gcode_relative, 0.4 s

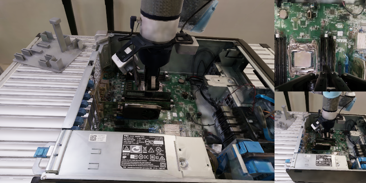R 375 -59 73, 1 0 -100, 100 -5 1, 1. Camera 680 -119 392, -69 6 -72, 4 100 5

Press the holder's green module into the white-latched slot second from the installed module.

G91 G1 X-0.5 Y-0.8 Z-5.0 A-0.6 B0.1 C0.0 S0.1
